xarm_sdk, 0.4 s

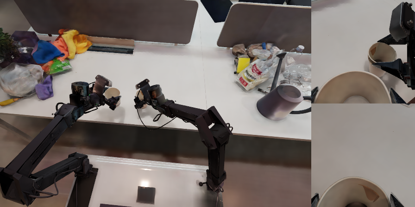R 402 80 105, 61 59 -53, 70 -72 1, 73. L 317 198 216, 73 -45 -51, -52 -85 1, 73. Camera -124 -31 871, 53 3 -85, 9 -100 2
right.set_servo_cartesian([401.6, 79.6, 105.0, 179.3, -58.3, 44.8])
right.set_gripper_position(703)
left.set_servo_cartesian([317.4, 198.2, 215.5, 179.2, -59.5, -30.7])
left.set_gripper_position(704)

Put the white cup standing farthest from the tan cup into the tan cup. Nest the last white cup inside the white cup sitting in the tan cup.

right.set_servo_cartesian([400.5, 78.7, 106.7, 179.3, -58.3, 44.6])
right.set_gripper_position(849)
left.set_servo_cartesian([317.5, 198.2, 215.8, 179.3, -59.6, -30.8])
left.set_gripper_position(680)
